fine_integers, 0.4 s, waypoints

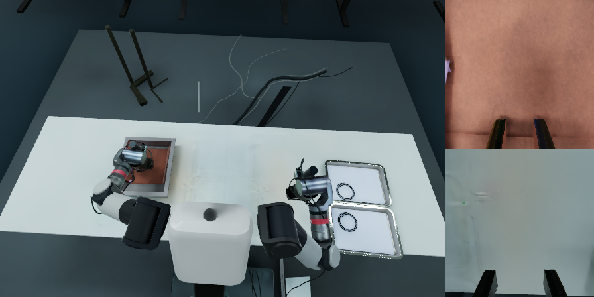R 217 -380 181, 13 2 -99, 2 -100 -2, 45. L 396 436 21, 21 1 -98, 9 -100 1, 25. Camera -166 -33 1343, 47 2 -88, 5 -100 1
21651,-37980,18116,-31121,-266,-2055,4540,39577,43641,2134,-31174,-1401,-3300,2472

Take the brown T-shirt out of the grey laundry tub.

21651,-37980,18116,-31121,-266,-2055,4540,37719,43145,2027,-31154,-1383,-3290,2500
